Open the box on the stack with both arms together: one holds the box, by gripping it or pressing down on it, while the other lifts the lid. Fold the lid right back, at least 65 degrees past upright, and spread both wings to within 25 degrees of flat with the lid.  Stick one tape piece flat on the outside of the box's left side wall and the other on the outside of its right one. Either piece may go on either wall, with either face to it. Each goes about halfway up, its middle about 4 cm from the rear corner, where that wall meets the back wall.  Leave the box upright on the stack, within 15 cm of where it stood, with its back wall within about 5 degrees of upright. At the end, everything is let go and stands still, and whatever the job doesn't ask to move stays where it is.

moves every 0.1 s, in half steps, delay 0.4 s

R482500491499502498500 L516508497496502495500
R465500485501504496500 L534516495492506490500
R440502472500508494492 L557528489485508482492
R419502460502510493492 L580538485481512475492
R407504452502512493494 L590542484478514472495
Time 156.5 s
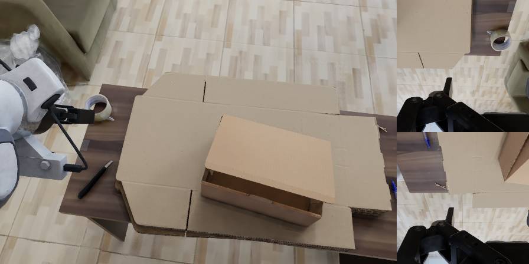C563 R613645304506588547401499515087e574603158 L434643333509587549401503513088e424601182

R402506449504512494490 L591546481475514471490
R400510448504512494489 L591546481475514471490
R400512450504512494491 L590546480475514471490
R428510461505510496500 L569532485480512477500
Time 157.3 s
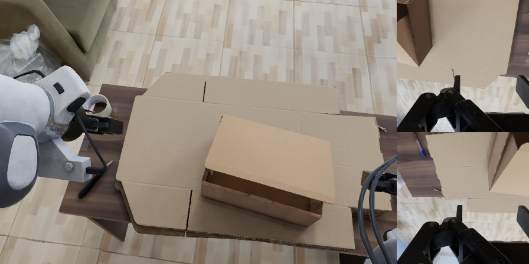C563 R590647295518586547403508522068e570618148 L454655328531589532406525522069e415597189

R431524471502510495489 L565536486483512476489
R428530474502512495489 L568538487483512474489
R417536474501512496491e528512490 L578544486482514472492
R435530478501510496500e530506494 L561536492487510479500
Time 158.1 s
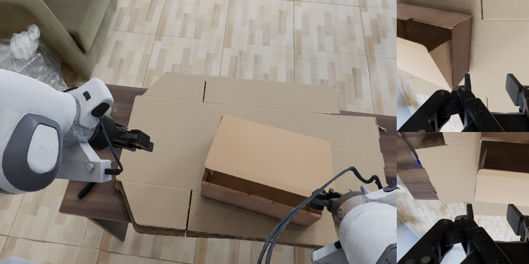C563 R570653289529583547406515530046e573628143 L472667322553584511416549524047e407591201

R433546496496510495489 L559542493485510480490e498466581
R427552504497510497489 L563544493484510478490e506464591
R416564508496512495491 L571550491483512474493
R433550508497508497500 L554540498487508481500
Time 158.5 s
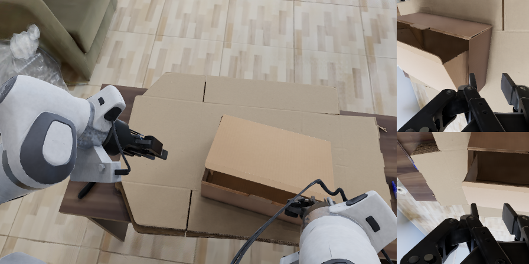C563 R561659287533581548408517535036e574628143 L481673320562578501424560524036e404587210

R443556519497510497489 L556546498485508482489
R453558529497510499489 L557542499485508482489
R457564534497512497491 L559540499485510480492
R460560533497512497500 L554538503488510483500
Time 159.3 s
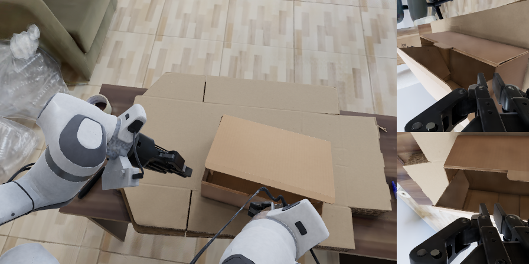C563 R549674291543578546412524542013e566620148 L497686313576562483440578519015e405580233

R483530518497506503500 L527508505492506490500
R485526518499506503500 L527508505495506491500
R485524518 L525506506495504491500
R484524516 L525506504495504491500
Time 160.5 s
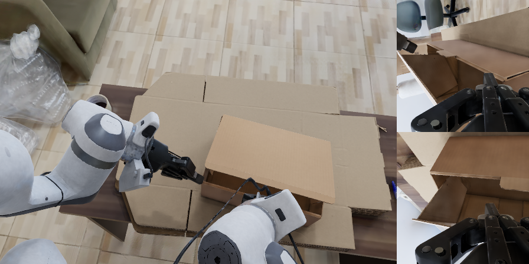C563 R548683296547577543415526545000e556615155 L504693312580555475448584516000e416576248

R489504506 L511494507
R493504504 L506498504
R496504501
hold
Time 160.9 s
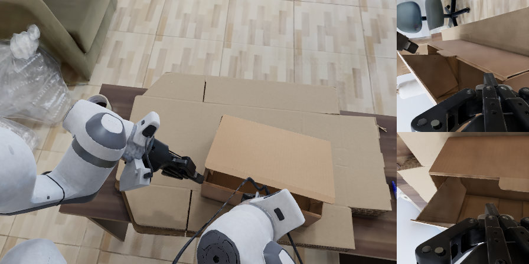C563 R548683297546577543415526545000e555615155 L505692313580554475449584517000e418576248

hold
hold
hold
hold
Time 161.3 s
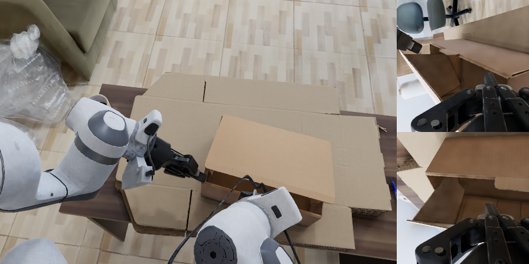C563 R547684297546578543415526546000e553615156 L505692313580553474449584517000e419576249

hold
R500500500 L503502497
R503500501 L507504496
R504502505 L512512492
R504504507 L516522490
R508506510 L512534492
R511506513 L506542492
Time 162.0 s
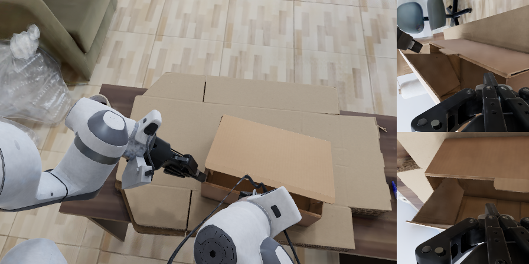C563 R546684297546578543415525546000e553614157 L506692313581553474450585517000e419576250

R513508514 L499546496
R513508514 L497546497
R513508514 L495536498
R513508514 L497526499
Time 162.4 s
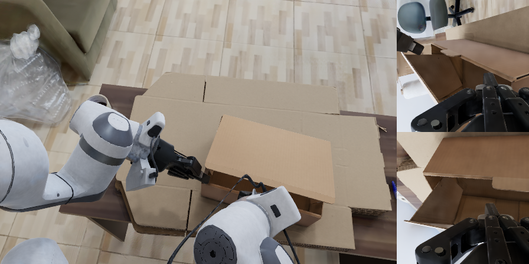C563 R546684298546578543415525546000e553614157 L508694312581552474451585517000e422576251

R515498518 L496522499
R517488524 L496522499
R519462530e474502515 L496522499
R518440534e472500518 L496522499500500506500
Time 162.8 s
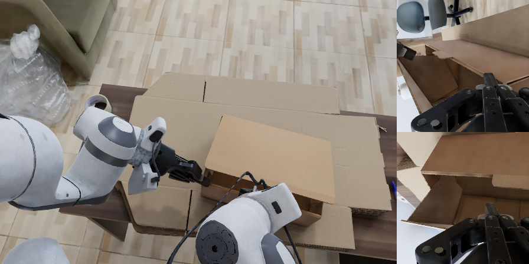C563 R547684300546578543415524546000e551613158 L508698312582551474451586516000e426575254

R518418540 L496522499500500506500
R521402543496498495500 L496522499500500506500
R526398546496498493500 L496522499500500506500
R530398549496500493500 L496522499500500506500
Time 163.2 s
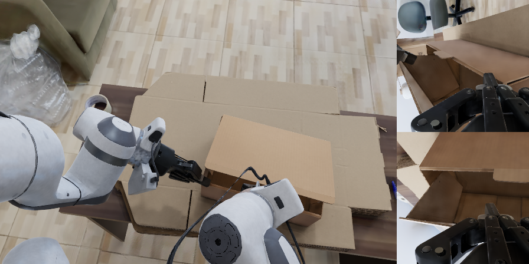C563 R548683303545578543415523547000e549612160 L508698312582551474452586516000e426575254

R527414541495500491500 L496522499500500506500
R528422545493498492500 L495522498500500506500
R528426552492498494500 L495522498500500506500
R528428556490498495500 L495522498500500506500
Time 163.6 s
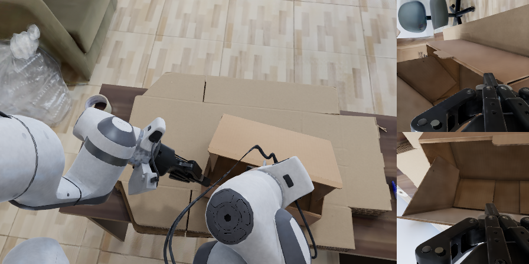C563 R550670310544578544414521547000e546611164 L508698312582551474452586516000e426575254

R529432566489498499500 L495522498500500506500
R528438575488496502500 L495522498500500506500
R528442581486494503500 L495522498500500506500
R521458562488494502500 L495522498500502506500
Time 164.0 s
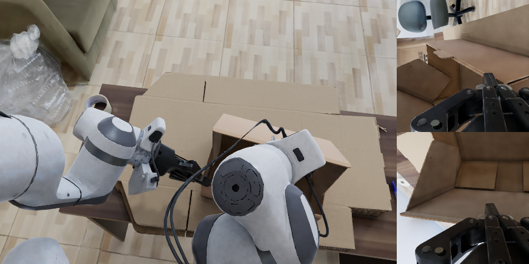C563 R553660318545577545415522547000e541608170 L508698312582551474452586516000e426575254

R521464569489494504500 L495522498500502506500
R522468575489492504500 L495522498500502506500
R524466587489490504500 L495522498500500506500
R519472574491492503500 L495522498500500506500
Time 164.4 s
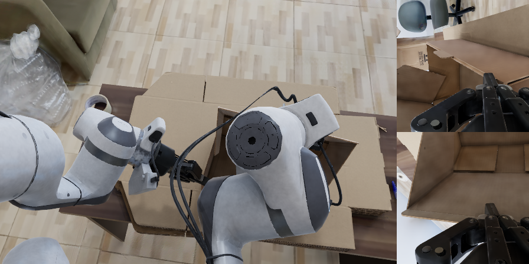C563 R556652329543580543414521547000e539601181 L508698312582551474452586516000e426575254

R520482582491492503500 L495522498500500506500
R519488586491490503500 L493522498500500506500
R520492597491490503500 L493522498500500506500
R517494579492490503500 L493522498500500506500
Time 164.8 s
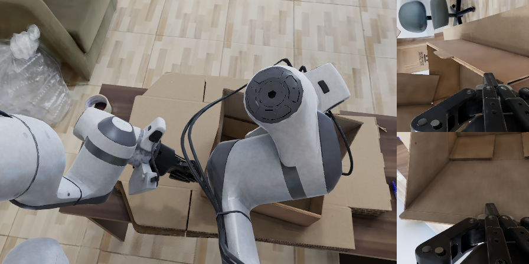C563 R559649338539583541413519545000e540594192 L508698312582551474452586516000e427575255

R517502581491490503500 L493522498500500506500
R516510583491488503500 L493522498500500506500
R517516593491488505500 L495522498500500506500
R513512576492490503500 L495522498500500506500
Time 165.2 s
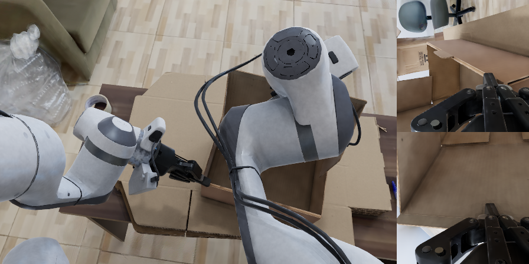C563 R562648350535585539412516544000e542588204 L508698312582551474452586516000e427575255

R516518577491490505500 L495522498500500506500
R514526578491490505500 L493522498500500506500
R514534584492490507500 L493522498500502506500
R511528568493492504500 L493522498500502506500
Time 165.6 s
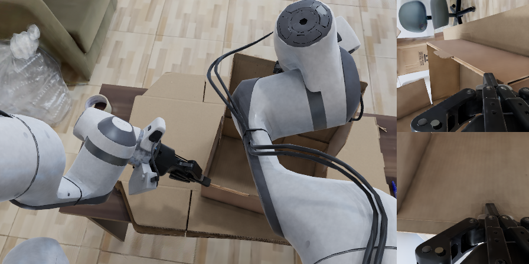C563 R564651361531587537410514542000e547584217 L508698312582551474452586516000e427575255

R512534566494492506500 L493522498500502506500
R511540564494492506500 L493522498501500508500
R513552568494492506500 L493522498501500508500
R513542550494494502500 L493522498501500508500
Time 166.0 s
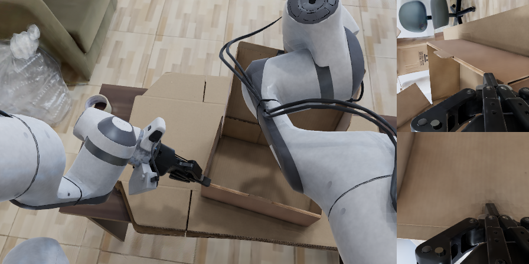C563 R567657372527590535409512539000e554581230 L508698312582550474452586516000e427575255

R513552544492492503500 L493522498501500508500
R511564543492490503500 L493522498501500508500
R514580548492490503500 L493522498501500508500
R517572538492492496500 L493522498501500508500
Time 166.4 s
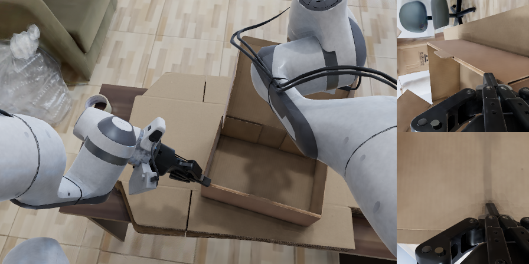C563 R569663382522591534408507538000e559582241 L508698312582550474452586516000e427575255

R521584535492492494500 L493522498501500508500
R517594532490492495500 L493522498501500508500
R515606533490490497500 L493522498501500508500
R518592528492492494500 L493522498501500508500
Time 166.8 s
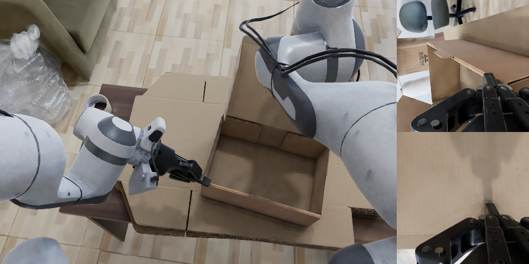C563 R569670387514593533407501536000e559584249 L508698312582550474452586516000e427575255

R518596521492492494500 L494506500504500511500
R514602516490490497500 L493492504507500514500
R511604513491490499500 L493482504508498516500
R515578507491490499500 L495456516512496521500
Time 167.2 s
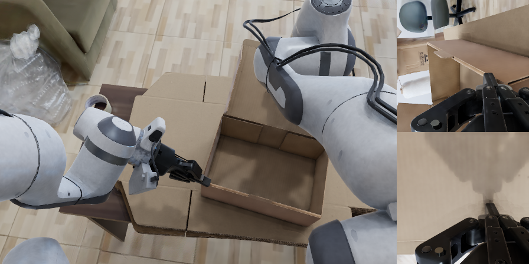C563 R570681391511594531406499535000e556589256 L508698312582550474452586516000e427575255

R517548500491492499500 L498428524515496525500
R513520495492492501500 L500406532517494524500
R517474471489490506500 L514388559522492526500
R523440444487490511500 L524380581526490531500
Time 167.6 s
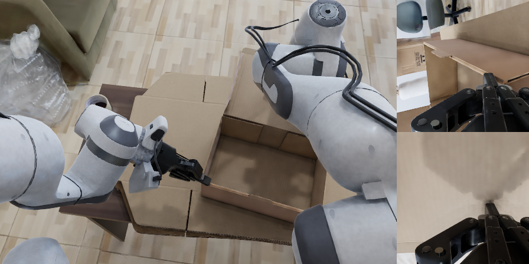C563 R570692392508595529406497534000e555592261 L509697313579556475447583518000e424575252

R529430418484490514500 L533400590526490531500
R534430402484488514500 L536422593523490530500
R533446387483488512500 L536446591521490529500
R522476399484488510500 L521470573517490524500
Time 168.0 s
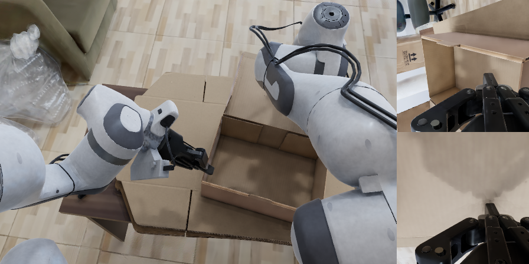C563 R573690392505596528406496533000e557591260 L511685320572567481437574524000e418576246

R521492400484488510500 L522480577515490526500
R526498402484488510500 L525484585518492528500
R535498399484488508500 L533478596519490530500
R527500412486490507500 L529480583517492524500
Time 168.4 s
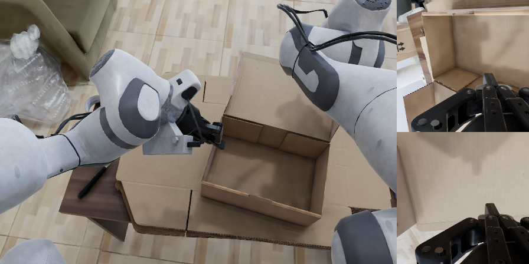C563 R578677383498597525406490533000e566584252 L518674331564576489429564530000e421575245

R519506426487492506500 L532484586517492524500
R510512437489494506500 L532488593519490523500
R509516446489494504500 L535486602519490525500
R505518454490494501500 L530486587516490522500
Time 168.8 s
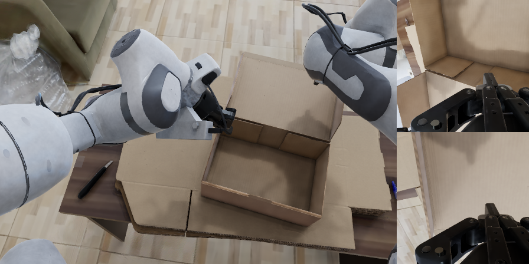C563 R584673374494597522406487530000e576579245 L523671340556583496422554532000e429574248

R502520463489496499500 L531490591518490521500
R498522469490496497500 L533492596519490523500
R497522473490496495500 L536492606521490524500
R498524475492496494500 L531492591517490519500
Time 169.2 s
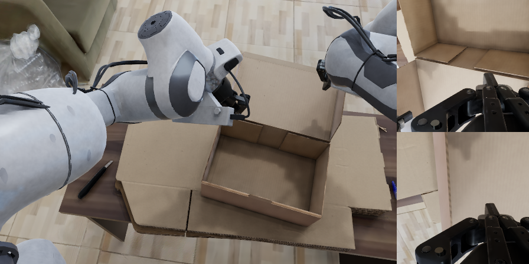C563 R586672369489597521406483529000e585577241 L529671350547588502417544535000e438575253

R500522475492496494500 L529496591517490519500
R501520478492496496500 L525500586517492518500
R502512487495498498500 L522498583517492518500
R502504493 L520498578515492514500
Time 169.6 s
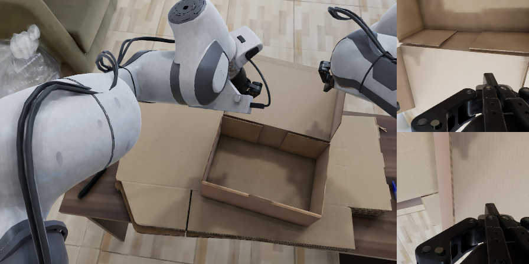C563 R586672368488597520406483529000e587576240 L534671360538592509412533536000e447577259

L517494568515492512500
L511490556511492509500
L506488549511492509500
L502488544511492507500
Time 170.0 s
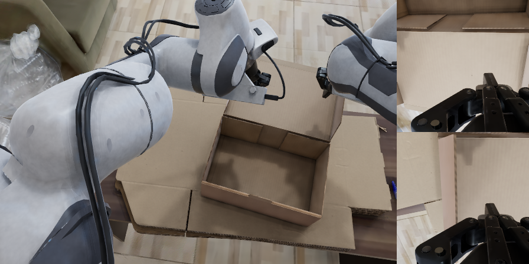C563 R586674365490598517405485528000e587576239 L537674370530594514410523536000e455580264

L499488540511494507500
L498488539510494505500
L497488539510494505500
L495488542510492505500
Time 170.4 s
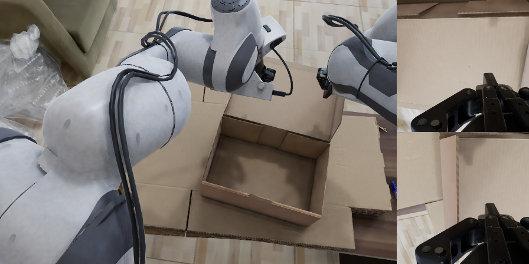C563 R586674365490598517405485528000e587576239 L540675374526595518409519536000e460582267

L494486538510492505500
L494484532508492504500
L495482527507494502500
L493480523507494502500
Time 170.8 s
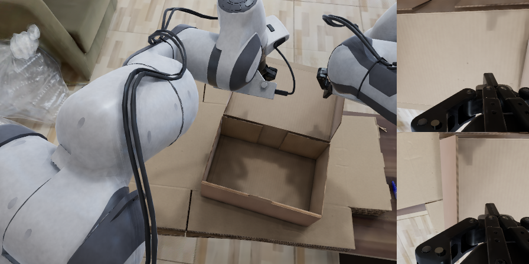C563 R586674365490598517405485528000e588576239 L540676377524595519408516537000e462583268

L493480522507494502500
L492480520506494500500
L493482517506494500500
L495488510
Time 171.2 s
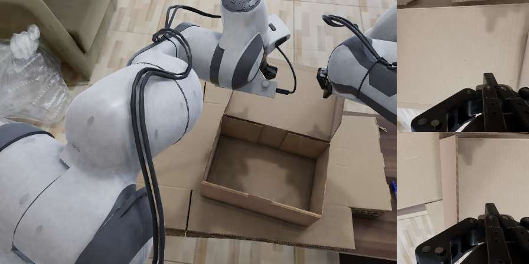C563 R586674365490598517405485528000e587576239 L541677378523595520408515536000e463584269

L496494506
hold
hold
L499500496
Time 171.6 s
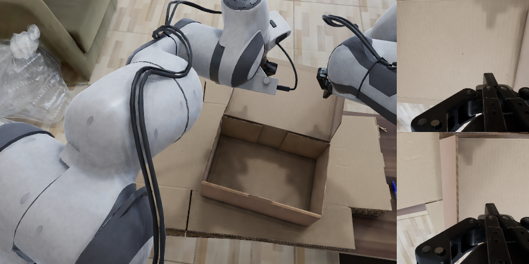C563 R586674365490598517405485528000e587576239 L540675381522595523407513534000e463584269

L500500494
L500500494
L500500494
L500500494
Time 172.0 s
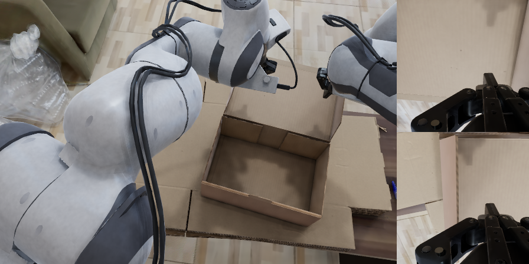C563 R586674365490598517405485528000e587576239 L540674381522595524407513534000e463584269

L500500494
L500500494
L498500494
L497500497
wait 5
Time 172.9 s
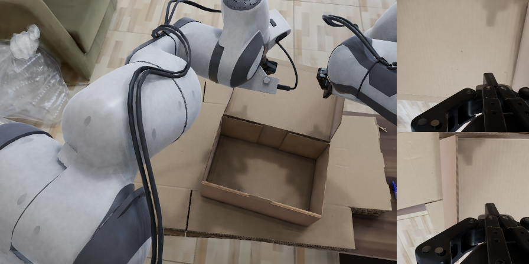C563 R586674365490598517405485528000e588576239 L540674381522595524407513534000e463584269

R511502494 L489502499
R521502487 L477504500
R545502470 L448502501
R565500455 L423498503
R579504446500500506500 L405500507
R582506442501500510500 L398502510
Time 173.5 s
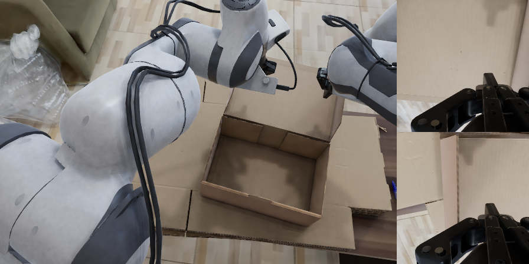C563 R587674365491598517405487528000e589576239 L539675381522595524407513533000e462583268

R554506454501498510500 L422502506
R546518457501498510500 L428516506
R545532457500496506500 L432528506
R535532467 L447528506
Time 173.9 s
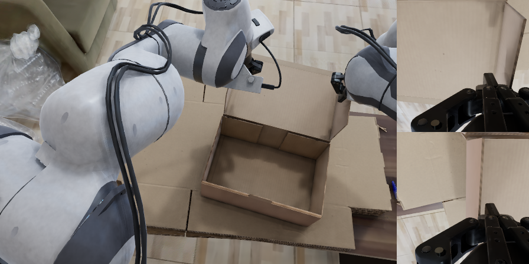C563 R599674360494598517405490529000e597576235 L527675382521595524406513532000e458581267

R540546469 L448540507
R546558474503496503500 L448550507499504496500
R540552480503494501500 L460542507499504496500
R540564480504494501500 L461554509
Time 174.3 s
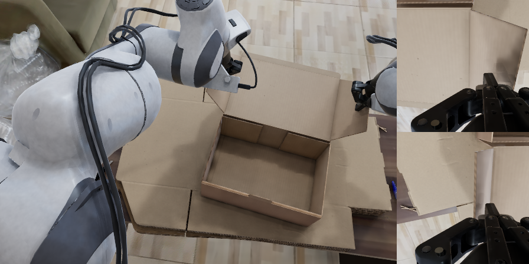C563 R608676354491598516406487530000e606577230 L516678384520595524406512533000e454580267

R537574483504494501500 L463564510
R526564489504494501500 L472556512
R520566491504496501500 L477560514
R517566494 L482560515
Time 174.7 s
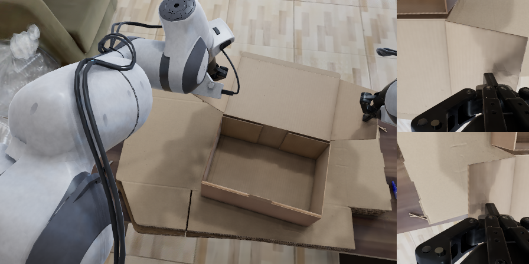C563 R614683350491598515406486531000e608578229 L508684384520595524406512533000e453580267

R508532497504496505500 L474532511497502491500
R502498499505494509500 L465502508495502485500
R486456503507494514500 L446476502492502477514
R472430503508494523500 L433460489491504474500
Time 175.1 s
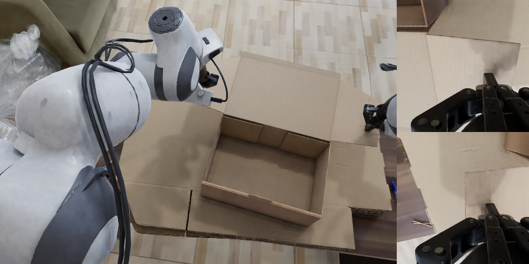C563 R618691348489598516406484530000e610578230 L504692384521595523407512534000e453581269

R460412499508492529500 L426452475487506468500
R468428498507494525500 L449460473489506474491
R456434496505494528514 L447468469489506474492
R442440492506494530506 L446476466488506472500
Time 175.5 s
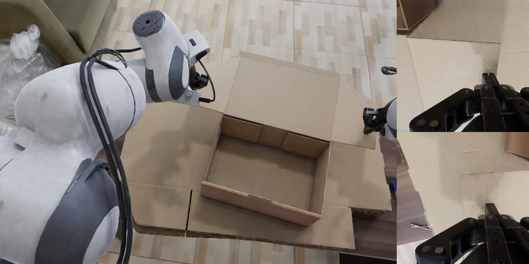C563 R616690347485597517406481529000e612579228 L496693385527594522407519532013e451580269

R427438491504494530500 L435482463488506470500
R438448492505494526495 L446484472491506474500
R432452492505496526500 L442484471491504474500
R425456492503496528500 L442486471492504471500
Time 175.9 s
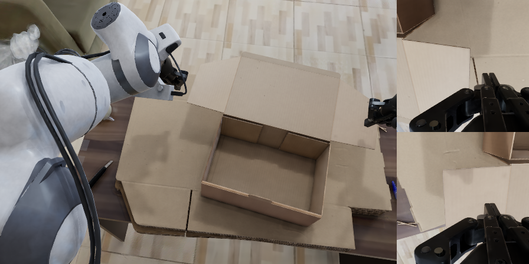C563 R611680347474595519408470526011e618580222 L485688382537591517410530532007e444578266

R412456490504496530500 L432488468491506467500
R427468489502498525494 L445488476493504473500
R418474490503498527514 L444490477494504470507
R409478489503498528507 L444490479494504470507
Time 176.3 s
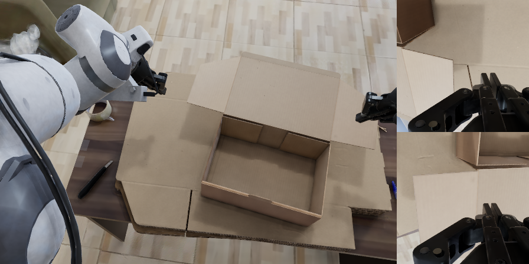C563 R602673347463591520411459522005e622583218 L474688378546588512414541530007e439577264

R397478489504496530509 L435492476493504467505
R415482493505498526500 L447494487495504472500
R412484496505498526500 L442498490495504472500
R409486500505498528500 L440504491495504472500
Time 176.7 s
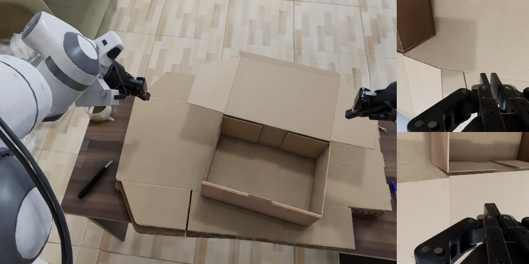C563 R592668346454586520416450520011e626584216 L463688373555583507419552529014e435577263

R396484500507498532500 L430508492494504470500
R414488502505500526500 L442506505498502475500
R413492500505500528506 L437508509498502475506e498526568
R411494501505500528506e537528517 L436508509497504473506
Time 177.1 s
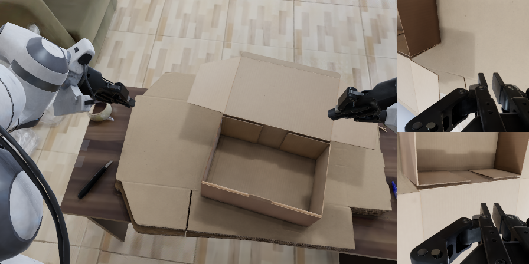C563 R580665344444581519421441518011e629587215 L452689366565576502426562526014e433577265

R403494502507500532505 L426512506495504472500
R420496500505500526500 L439510513498504475500
R416496501503500528500 L438516515498504475500
R414496502504500530500 L437520513497504473500
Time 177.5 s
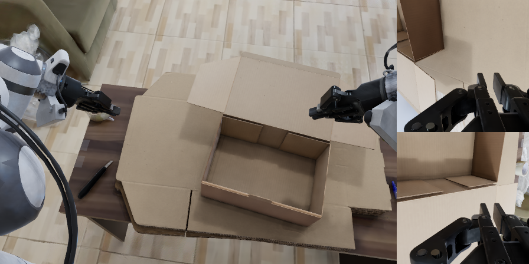C563 R567663344435574520428433515018e633589217 L442691362573568499434571523020e431579270

R404496503505500532500 L425524511497504472500
R420500502505500526500 L436520516499504477500
R420502502507498525506 L431524515498504475507
R418504503507498527506 L431528515497504473507
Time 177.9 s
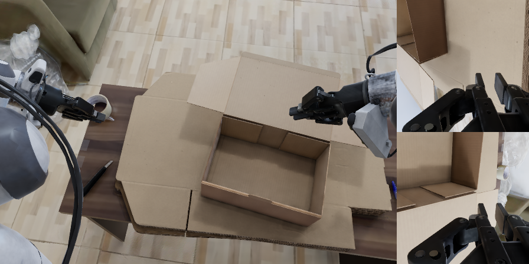C563 R555661343427566520436425513018e637592220 L432694358580560496442579520020e429583279

R408504504509498531505 L424532511497504472505
R425506504507498525500 L436530516499504477500
R423506503507498525500 L434536516500504475500
R419504505507498527500 L433538515499504473500
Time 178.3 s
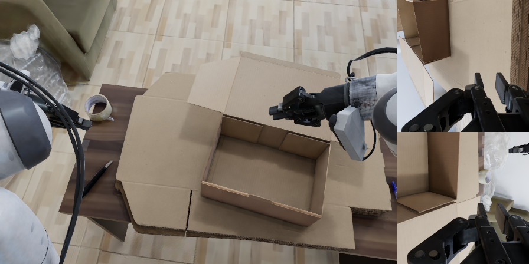C563 R542661343420557519444418512024e641596227 L422697354586550493451586516027e425590289

R411506505508498529500 L426544513498504471500
R427508504507500525500 L438538515500504477500
R424510505505500526506 L436546516500504475507
R422508506505500528506 L438550515499506473507e418616545
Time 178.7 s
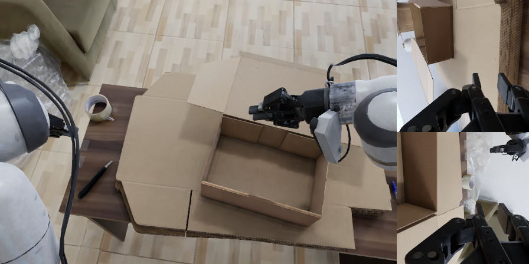C563 R530660343414547519454412509024e645602235 L412702351591541491461591511027e418599298

R412508509506498530505 L432556513498506471500e407632538
R429510508506500523500 L441548514500506475500
R425510511505500526509 L442556509500506475508
R423508516505500528509 L444564511499506473508
